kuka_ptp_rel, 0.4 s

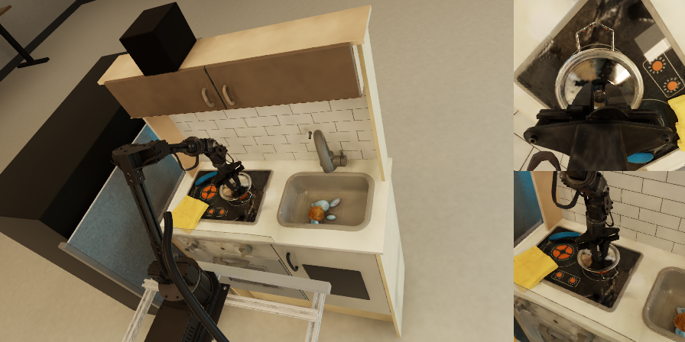R joints 7 27 17 2 44 -45, 330 38 114, 0 0 -100, -76 65 0, 15. Camera -192 -502 840, 55 46 -70, 30 -89 -35

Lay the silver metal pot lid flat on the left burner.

PTP_REL {A1 0.11, A2 -2.00, A3 0.45, A4 -0.08, A5 1.72, A6 0.18}
GRIP(0.0)
